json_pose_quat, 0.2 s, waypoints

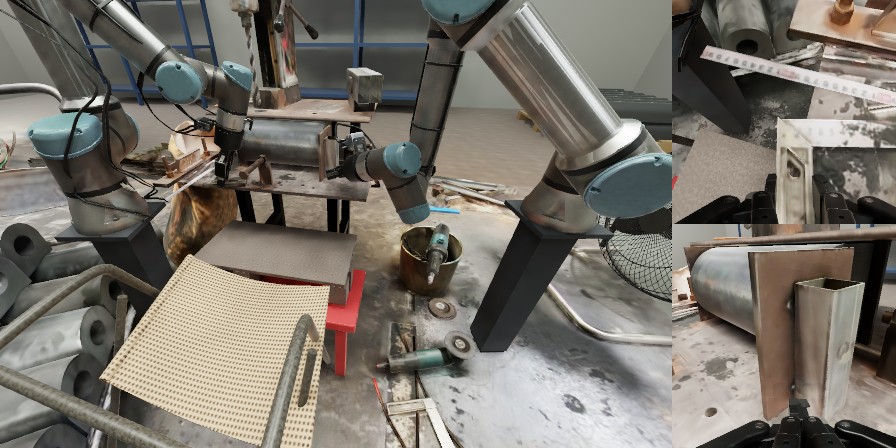R 221 10 32, 75 51 -43, 55 -83 -3, 1. L 205 349 17, -3 33 -94, 100 7 -1, 31. Camera -557 5 368, 83 -1 -56, -1 -100 0
{"right": {"position": [0.221, 0.010, 0.032], "rotation": [0.166, -0.810, -0.238, -0.509], "gripper": 0.001}, "left": {"position": [0.205, 0.349, 0.017], "rotation": [0.127, -0.673, -0.719, -0.113], "gripper": 0.031}}

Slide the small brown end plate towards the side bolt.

{"right": {"position": [0.221, 0.023, 0.030], "rotation": [0.133, -0.827, -0.219, -0.500], "gripper": 0.000}, "left": {"rotation": [0.129, -0.673, -0.719, -0.117], "gripper": 0.000}}
